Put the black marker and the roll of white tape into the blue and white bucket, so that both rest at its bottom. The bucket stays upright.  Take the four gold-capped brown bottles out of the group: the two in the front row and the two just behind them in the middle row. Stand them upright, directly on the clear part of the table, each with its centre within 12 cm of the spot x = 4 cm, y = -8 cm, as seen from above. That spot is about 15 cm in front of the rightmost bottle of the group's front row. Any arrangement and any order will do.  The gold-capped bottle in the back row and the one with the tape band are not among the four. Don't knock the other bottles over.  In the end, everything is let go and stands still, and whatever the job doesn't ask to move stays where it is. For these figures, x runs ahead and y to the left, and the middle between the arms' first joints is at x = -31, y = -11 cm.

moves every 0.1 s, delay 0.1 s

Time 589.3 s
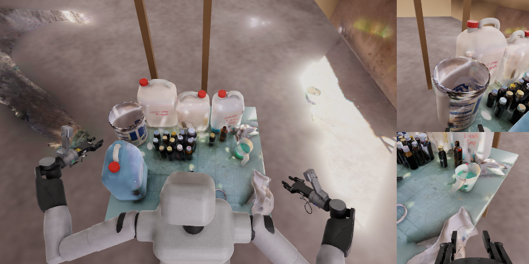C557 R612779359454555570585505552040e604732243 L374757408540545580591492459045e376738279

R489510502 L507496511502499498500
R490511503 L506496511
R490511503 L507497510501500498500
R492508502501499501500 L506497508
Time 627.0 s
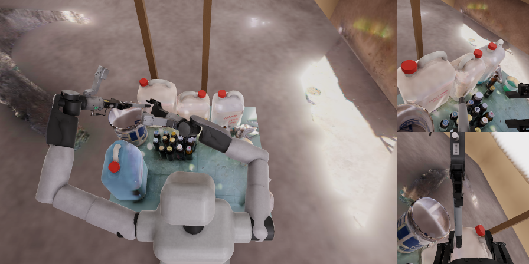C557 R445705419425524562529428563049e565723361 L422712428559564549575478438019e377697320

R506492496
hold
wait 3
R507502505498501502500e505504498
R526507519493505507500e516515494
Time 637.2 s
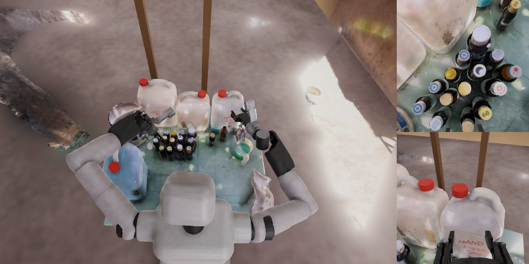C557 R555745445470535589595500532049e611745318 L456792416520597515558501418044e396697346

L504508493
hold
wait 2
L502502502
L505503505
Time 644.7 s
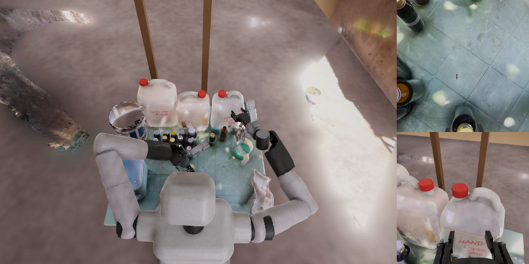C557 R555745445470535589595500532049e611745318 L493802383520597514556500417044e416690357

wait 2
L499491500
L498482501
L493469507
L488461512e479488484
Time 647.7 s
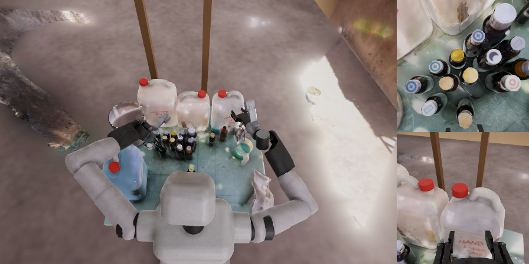C557 R555745445470535589595500532049e611745318 L446796418515597520579500439044e394698345

L505508504
L505511504
L503509502
L501508501
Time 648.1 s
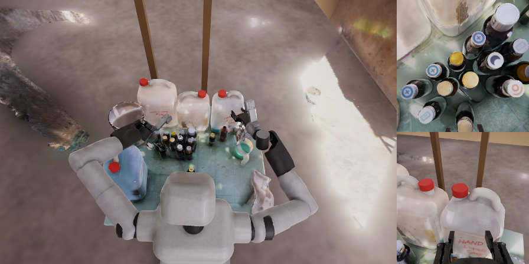C557 R555745445470535589595500532049e611745318 L448799419515597519579500439044e396699347

L501508501
L500508500
L500507500
L499505500
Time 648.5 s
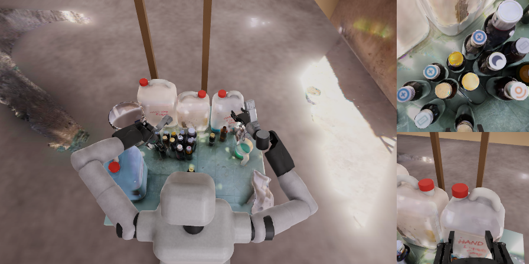C557 R555745445470535589595500532049e611745318 L448802419515597520579500439044e397700348

L499505500
L499505500
L500506499
L500505500
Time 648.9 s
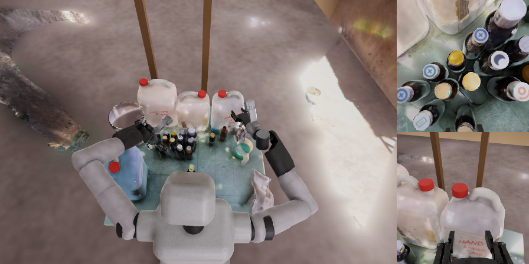C557 R555745445470535589595500532049e611745318 L448804419515597520579500439044e397701349

L500503500
hold
hold
hold
L499500500500500500460
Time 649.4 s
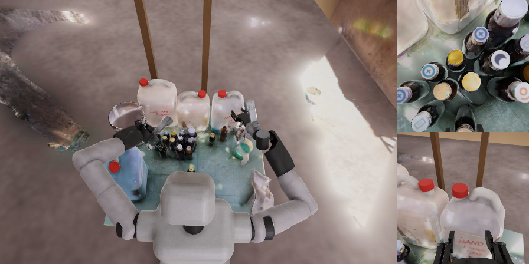C557 R555745445470535589595500532049e611745318 L449805419515597520579500439044e397702349

L499500500500500500460
L500500500500500500470
L500500500500500500473
L499500500500500500473
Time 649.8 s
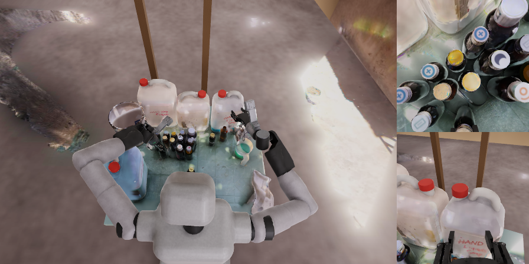C557 R555745445470535589595500532049e611745318 L448805419515597520579500439028e397701348

L499500500500500500473
L501495498
L502489497
L506481493
L510477490
L515473483
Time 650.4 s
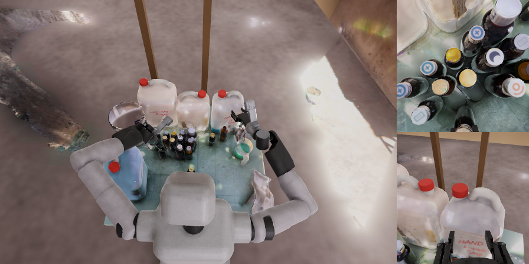C557 R555745445470535589595500532049e611745318 L450800416514597519580500439028e396699347

L518471479
L519470477
L519471477
L520473476
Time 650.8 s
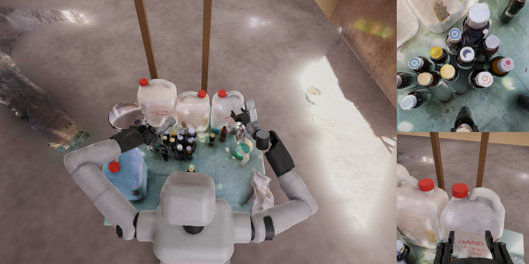C557 R555745445470535589595500532049e611745318 L457789404514597519580500440028e393694342

L520473475
L517477479
L514481485
L508489493
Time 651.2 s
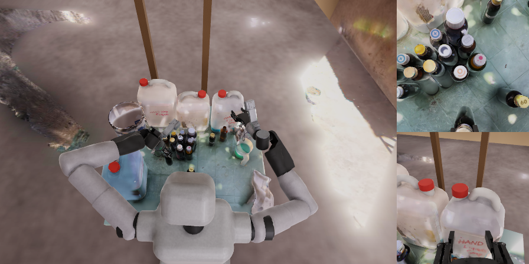C557 R555745445470535589595500532049e611745318 L462781396515597519580500439028e392690340

L503495499
L501497501
L501497500e503495500
L501498500e503495500
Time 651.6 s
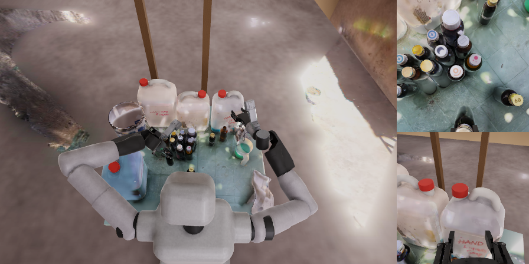C557 R555745445470535589595500532049e611745318 L462781396515597519579500439028e392689339

L502498500
hold
hold
hold
hold
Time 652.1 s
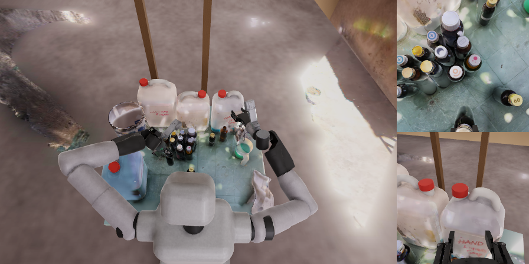C557 R555745445470535589595500532049e611745318 L463780396515597520579500439028e393688339

hold
L504509494500502501490e502503504
L515531478500506502490e505512512
L529553456499511503490e509524521
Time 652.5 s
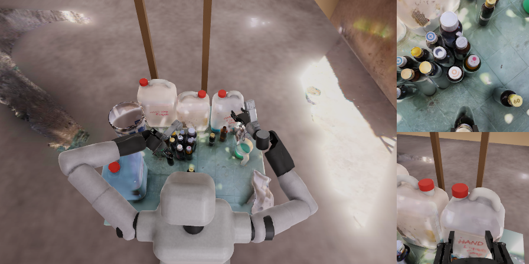C557 R555745445470535589595500532049e611745318 L465785394514597521577503437028e394690341

L538560436497515501490e511533524
L539550433497514498490e510533520
L528530450497509497490e507524513
L512512475498504498490e503511505
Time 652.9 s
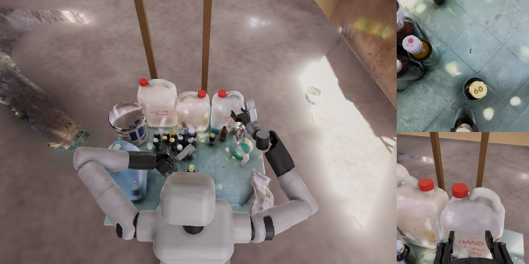C557 R555745445470535589595500532049e611745318 L478804371518597516565501424028e397699348

L503503495
hold
hold
hold
